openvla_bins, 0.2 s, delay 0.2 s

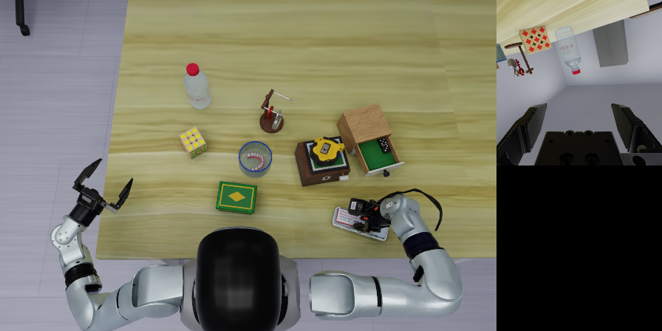R 269 134 969, -34 23 91, -31 89 -34, 33. L -308 16 896, 50 -81 31, -83 -54 -9, 79. Camera 975, 2 -35 -94

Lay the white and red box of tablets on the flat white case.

127 128 127 128 126 128 139 128 128 128 128 128 128 255
